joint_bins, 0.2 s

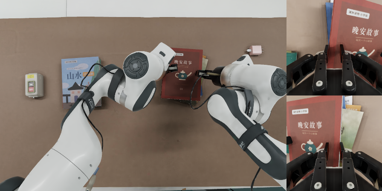R joints 7 12 5 -121 26 152 -3, 631 -240 90, 29 30 -91, -5 -94 -33, 26. L joints -35 39 -6 -80 -9 140 -33, 649 -87 82, 19 -34 -92, 2 -94 35, 26. Camera 455 11 861, 11 0 -99, -1 -100 0

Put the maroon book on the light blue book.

135 131 130 131 125 130 137 76 133 121 127 116 125 131 133 76
